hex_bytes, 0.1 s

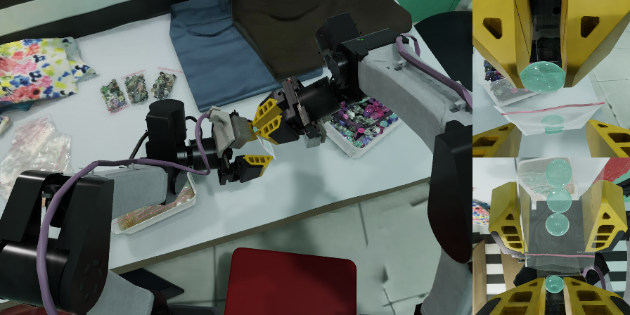R -27 559 320, -90 40 -19, 21 0 -98, 13. L -28 623 316, 95 25 20, 21 -2 -98, 48. Camera 745, -11 90 43, 99 12 0

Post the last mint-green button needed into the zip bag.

800800800800800800B3180080080080080080088C
